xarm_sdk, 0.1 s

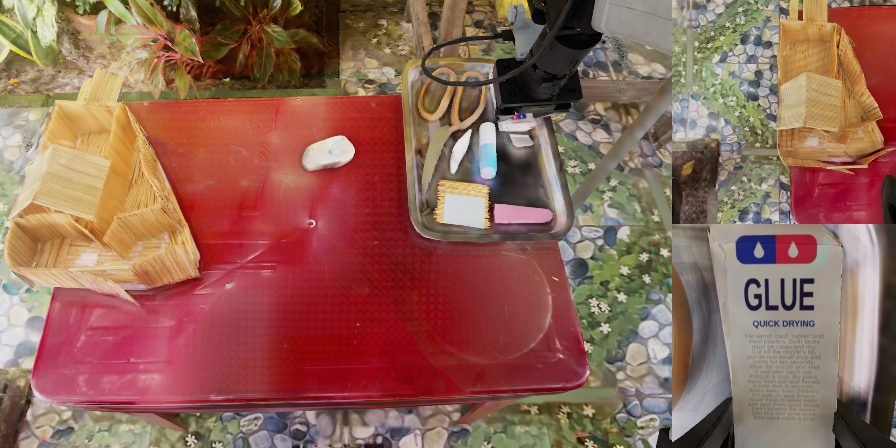R 491 -269 29, 22 -4 -98, 2 -100 4, 44. L 277 360 318, 47 1 -88, 1 -100 -1, 98. Camera 45 1 568, 45 -1 -89, -2 -100 0
right.set_servo_cartesian([491.0, -268.9, 28.7, 177.5, -12.4, 1.7])
right.set_gripper_position(385)
left.set_servo_cartesian([276.5, 360.1, 317.9, -179.4, -27.9, 0.3])
left.set_gripper_position(850)

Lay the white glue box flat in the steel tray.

right.set_servo_cartesian([505.6, -267.3, 58.9, 177.9, -15.9, 1.1])
right.set_gripper_position(375)
left.set_servo_cartesian([276.5, 360.2, 318.1, -179.4, -27.9, 0.3])
